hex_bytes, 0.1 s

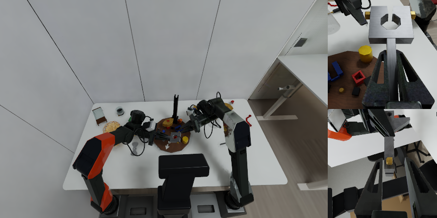R 80 649 366, -90 25 -35, 30 95 -9, 26. L 0 667 333, 96 22 -17, -17 0 -99, 10. Camera 831, -2 79 62, 100 2 0

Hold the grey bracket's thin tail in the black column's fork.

7FA7FE7FB800800800B5A800800800800800800FFF
